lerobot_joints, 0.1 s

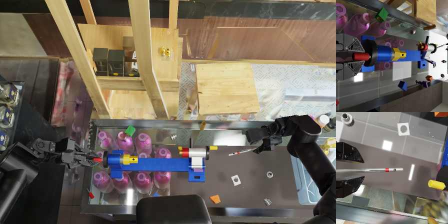R joints -56 -61 76 -72 3 -8 66, 434 -387 60, -5 17 -98, 97 24 0, 27. L joints -4 67 -23 -90 21 -9 -67, 348 291 115, 1 -70 -71, -100 -1 0, 17. Camera 52 12 1342, 39 -1 -92, 2 -100 2
{"right_j1.pos": -56.5, "right_j2.pos": -61.2, "right_j3.pos": 76.0, "right_j4.pos": -71.8, "right_j5.pos": 2.6, "right_j6.pos": -7.9, "right_j7.pos": 66.3, "right_grip.pos": 26, "left_j1.pos": -4.0, "left_j2.pos": 67.3, "left_j3.pos": -22.9, "left_j4.pos": -90.2, "left_j5.pos": 20.5, "left_j6.pos": -9.1, "left_j7.pos": -66.8, "left_grip.pos": 17}

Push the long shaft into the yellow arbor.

{"right_j1.pos": -56.6, "right_j2.pos": -60.9, "right_j3.pos": 76.0, "right_j4.pos": -71.5, "right_j5.pos": 2.7, "right_j6.pos": -8.1, "right_j7.pos": 66.3, "right_grip.pos": 26, "left_j1.pos": -3.9, "left_j2.pos": 67.3, "left_j3.pos": -23.0, "left_j4.pos": -89.9, "left_j5.pos": 20.5, "left_j6.pos": -9.6, "left_j7.pos": -67.1, "left_grip.pos": 0}
